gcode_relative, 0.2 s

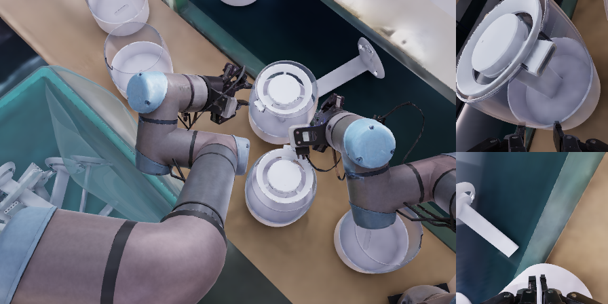R 483 -132 119, 52 -2 -86, -74 49 -46, 6. L 579 16 115, 17 -69 -70, -68 43 -60, 36. Camera 148 156 1066, 30 -7 -95, -22 -98 0

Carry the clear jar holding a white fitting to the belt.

T1 G91 G1 X-5.4 Y-8.9 Z-0.2 A0.1 B0.3 C-1.8 S6.1
T2 G91 G1 X-1.2 Y-12.0 Z-0.1 A0.0 B-0.1 C-1.8 S36.0
